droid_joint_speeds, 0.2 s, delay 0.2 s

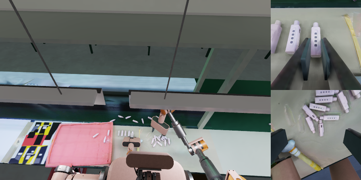R joints 150 -93 -122 -71 38 125 81, 449 -117 131, -8 5 -100, -64 -77 1, 78. L joints -85 -99 150 -96 51 75 -60, 476 91 17, 77 0 -64, 0 -100 0, 13. Camera -122 42 1242, 69 3 -72, 5 -100 1

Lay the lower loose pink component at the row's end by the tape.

[0.00, 0.00, 0.00, 0.00, 0.00, 0.00, 0.00, 0.00, -0.01, -0.02, 0.02, -0.11, -0.03, 0.09, 0.10, 0.64]
